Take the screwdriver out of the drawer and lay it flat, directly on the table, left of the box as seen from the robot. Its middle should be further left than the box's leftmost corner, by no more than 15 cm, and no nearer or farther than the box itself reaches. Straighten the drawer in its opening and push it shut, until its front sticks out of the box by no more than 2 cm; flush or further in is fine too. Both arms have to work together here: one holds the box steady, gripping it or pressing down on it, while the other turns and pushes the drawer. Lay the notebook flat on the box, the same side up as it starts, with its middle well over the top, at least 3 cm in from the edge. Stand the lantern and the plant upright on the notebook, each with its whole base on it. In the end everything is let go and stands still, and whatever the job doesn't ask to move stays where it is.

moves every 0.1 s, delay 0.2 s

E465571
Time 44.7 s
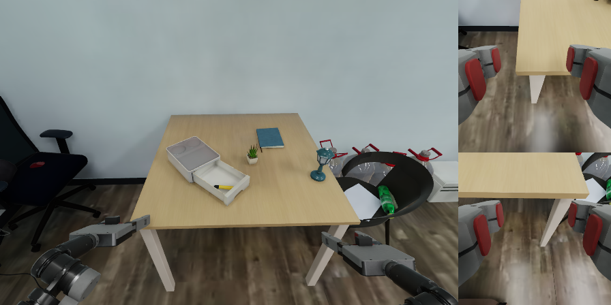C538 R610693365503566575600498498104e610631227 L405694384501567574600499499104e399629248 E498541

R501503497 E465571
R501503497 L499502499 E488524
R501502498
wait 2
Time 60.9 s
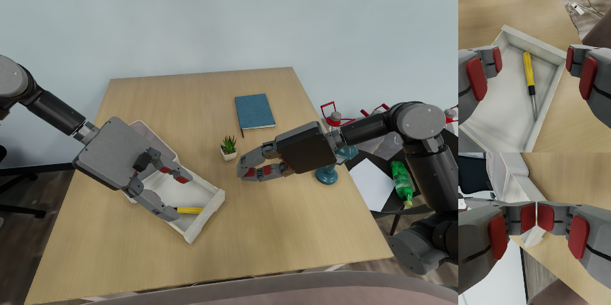C552 R506639338418557502557582498006e607608285 L465640319563576483481494402105e380574283 E493551

R500502500e501504499 L501503500e501502501
R500503500e501505500 L500503500e501502501
R500503500e501506500 L500503500e500503501
R500503500e501506500 L500503500e500503501
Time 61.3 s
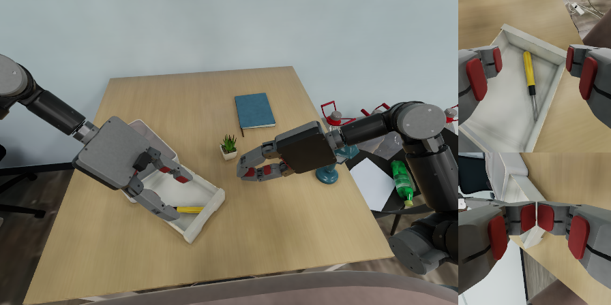C552 R507639340418557501557582499006e609608288 L466640320563576484483493402105e381574283 E493551

R500503500e500504499 L500503500e501502501
Re500502499 Le501500501
Re500501499 Le501500501
Re501501499 Le501500501
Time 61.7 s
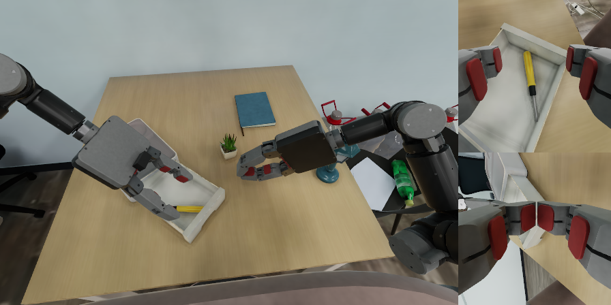C552 R507638340418557501557582499006e609607288 L466639320563576484483494402105e381574282 E493551

Re501501499 Le501500500
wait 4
L503506500500499500460
L507511501500498500460
L508513500500498500469
L508513500500498500475
L507514500499498500507
L507514500499498499500
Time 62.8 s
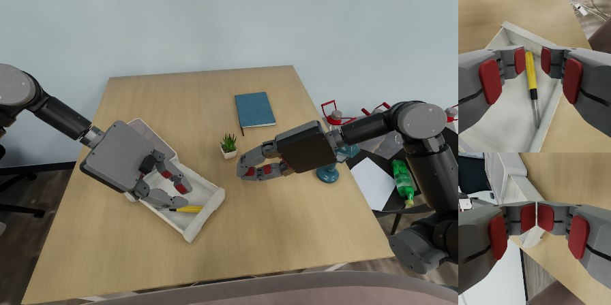C552 R507638340418557501557582499006e609607288 L469643321564576486486494401033e381577282 E493551

L506518500
L505522499
L504524498
L503525498
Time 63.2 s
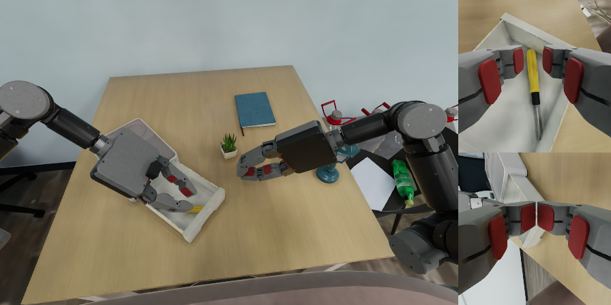C552 R507638340418557501557582499006e609607288 L472651321565575487488493401032e383582280 E493551

L502520499500499501507
L501514499500499500505
L501507499500500500484
L502502499500500500485
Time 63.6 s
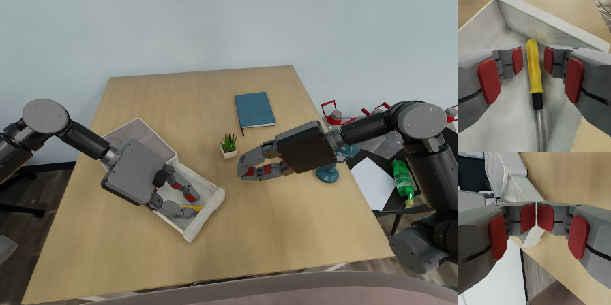C552 R507638340418557501557582499006e609607288 L473659321565575488489493401038e384585279 E493551

L502501500
L502501500
hold
hold
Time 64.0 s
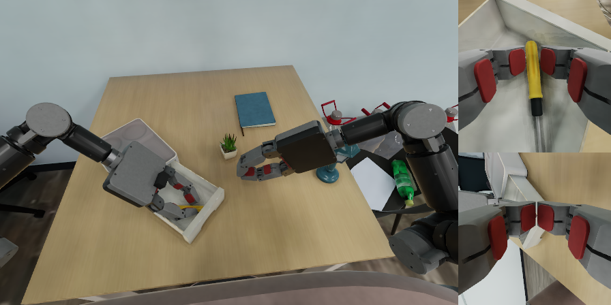C552 R507638340418557501557582499006e609607288 L473660321565575488489494401019e384586279 E493551

hold
hold
L500495499
L500489499
L500479500
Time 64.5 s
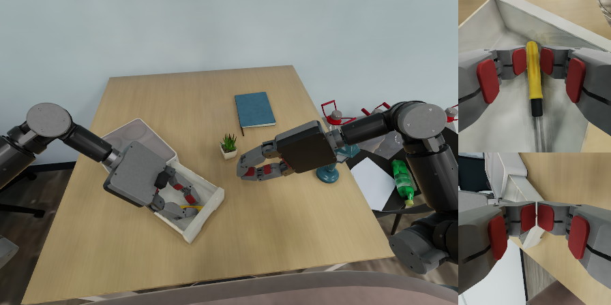C552 R507638340418557501557582499006e609607288 L474659321565575488489494401020e384585279 E493551

L500470501
L500464502
L499460501e503485507
L500465501e504487506
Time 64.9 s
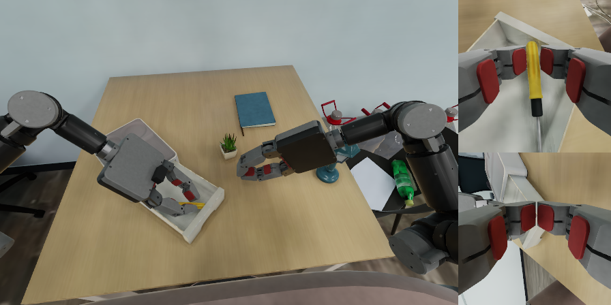C552 R507638340418557501557582499006e609607288 L474650320564575487488493401020e383582280 E493552

L501471502
L500485501
L500497501
hold
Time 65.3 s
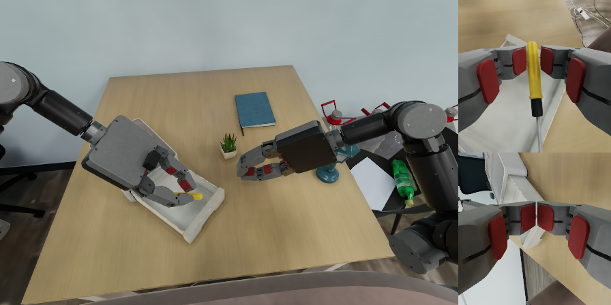C552 R507638340418557501557582499006e609607288 L473635321564576488489494401020e383577282 E493552

hold
L494499507500495500500
L486499515500489500500
L476500522500481500500
L469500527500476500500
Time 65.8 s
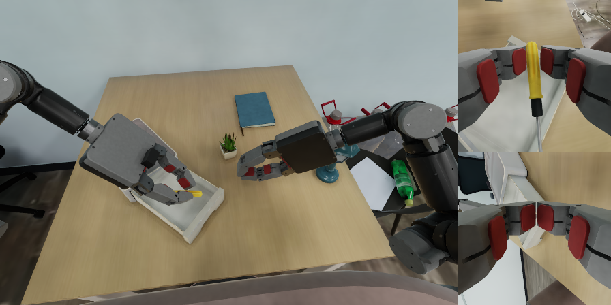C552 R507638340418557501557582499006e609607288 L471635323565575493496493400020e379578280 E493552

L460500528500474501500
L455501527500473501500
L448502526500474500500
L443502524500475500500
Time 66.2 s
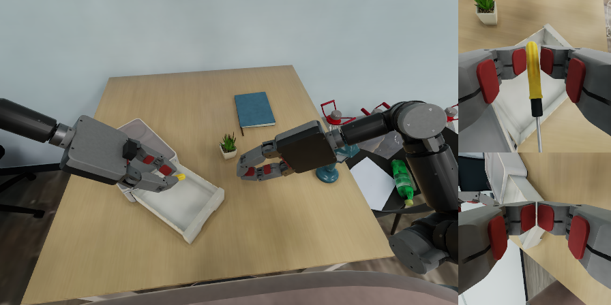C552 R507638340418557501557582499006e609607288 L455634336563576519536493407020e366584270 E493552

L440503521500476501500
L439502517500477500500e483511472
L438502513500478500500e485511471
L438501510500479500500
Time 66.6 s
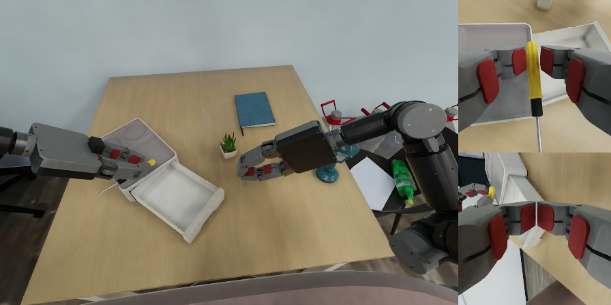C552 R507638340418557501557582499006e609607288 L429634346552575540568492427020e356588257 E493552

L438501507500479500500
L437502504500480501500
L437502501500481501500
L437501498500481500500
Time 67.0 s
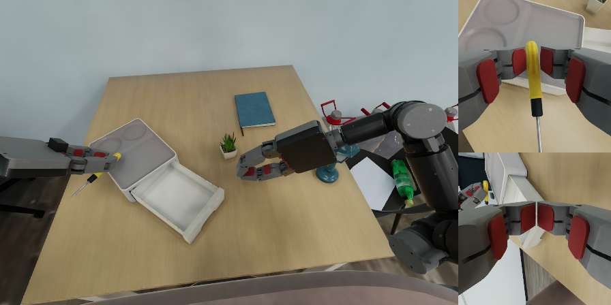C552 R507638340418557501557582499006e609607288 L405635349538576553586492449020e351591247 E493552

L438508496500481500500
L440514495500481500500
L464535496500490500500
L487553498
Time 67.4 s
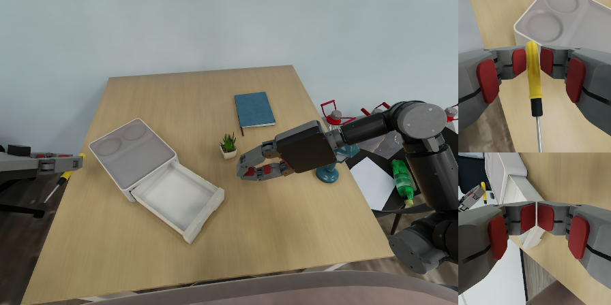C552 R507638340418557501557582499006e609607288 L378637348521576562597493477020e350594236 E493552

L497552496
L500543497e518521491
L501530499e514515496
L501520499
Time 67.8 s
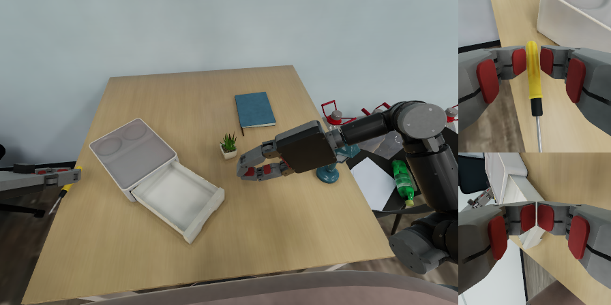C552 R507638340418557501557582499006e609607288 L371657347517575564598493482020e355603227 E493552

L500510500
L501503500
hold
hold
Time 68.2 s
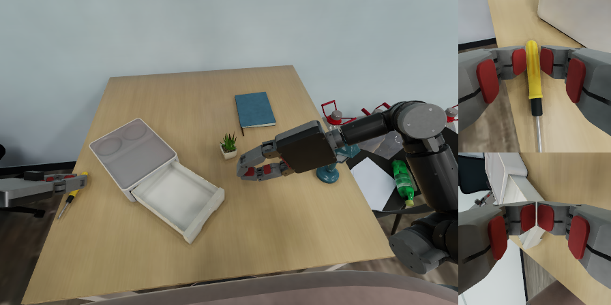C552 R507638340418557501557582499006e609607288 L371662347517576563598493482020e358606226 E493552

hold
L499498498500500500540
L499495497500500500540
L499494497500500500540
L499493497500500500540
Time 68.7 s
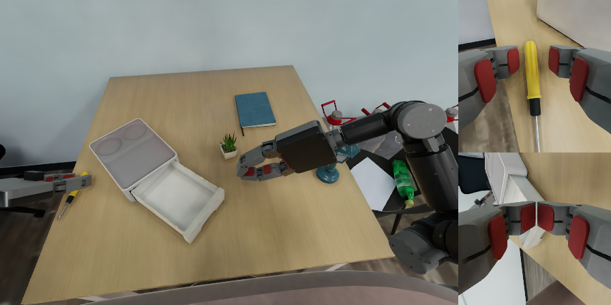C552 R507638340418557501557582499006e609607288 L371661347517575563598493482053e358606226 E493552

L499483497500500500529
L499473498500500500512
L502458500
L507447501
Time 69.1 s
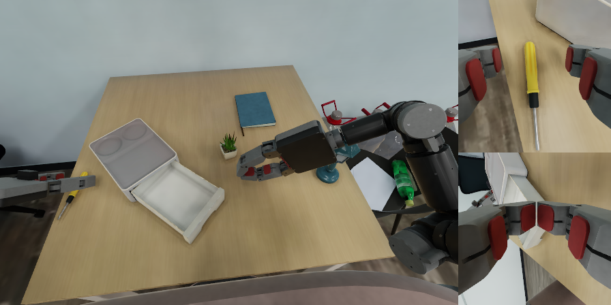C552 R507638340418557501557582499006e609607288 L371656345518576563598492482105e356603227 E493552

L529458511499509503500e489477535
L548473519499519504500e493474546
R495508502 L557485523499521504500
R490516503 L558493524498519504500
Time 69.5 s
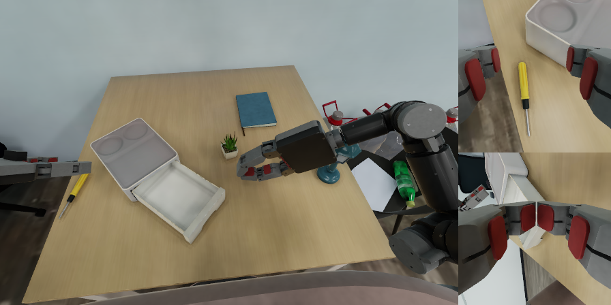C552 R507638340418557501557582499006e608608288 L383637349524577559595495468106e352593241 E493552

R484526502 L558495523498518504500
R480532503 L557494523499518504500
R482529501500500500500 L545501518499514502500
R486525501 L532507513499510501500
